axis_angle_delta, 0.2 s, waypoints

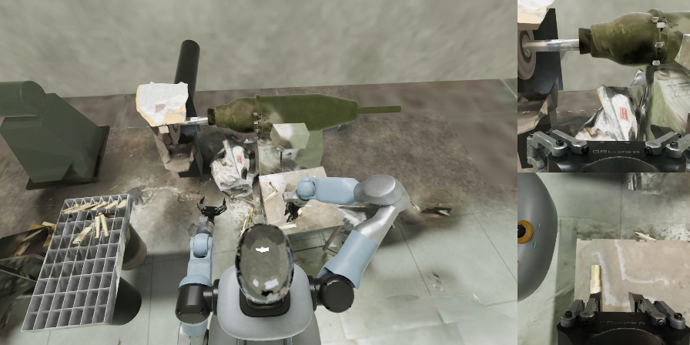R 422 -141 53, -3 24 -97, 99 13 0, 37. L 543 223 97, 95 -11 -29, -12 -99 -2, 104. Camera -150 13 1352, 55 -2 -83, -5 -100 -1

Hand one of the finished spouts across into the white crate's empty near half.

right position: -1.8 -1.1 0.1; rotation: -0.99 -0.06 0.16 4.1; gripper: 4.2
